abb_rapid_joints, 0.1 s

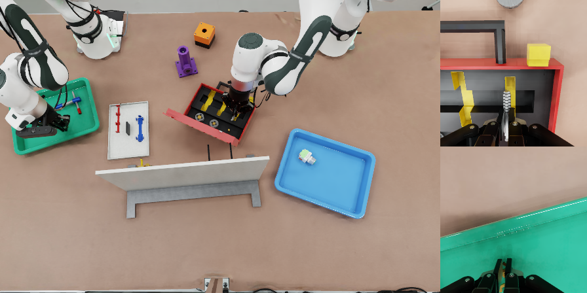R joints -17 10 5 -152 1 162 -18, 409 -606 25, 0 0 -100, 10 -99 0, 9. L joints -31 24 -19 -131 37 161 124, 356 83 39, 18 -9 -98, 44 90 0, 9. Camera 850 35 1043, -33 -1 -94, 0 100 -1
T_ROB_R: MoveAbsJ [-17.0,9.8,5.3,-152.2,0.9,162.3,-17.8], vmax, fine, tool0;
T_ROB_R: g_MoveTo 9.3;
T_ROB_L: MoveAbsJ [-31.3,23.8,-18.8,-131.1,37.0,161.1,124.0], vmax, fine, tool0;
T_ROB_L: g_MoveTo 9.5;

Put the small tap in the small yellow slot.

T_ROB_R: g_MoveTo 0.2;
T_ROB_L: MoveAbsJ [-31.8,20.6,-17.8,-134.0,38.6,163.0,122.3], vmax, fine, tool0;
T_ROB_L: g_MoveTo 0.2;
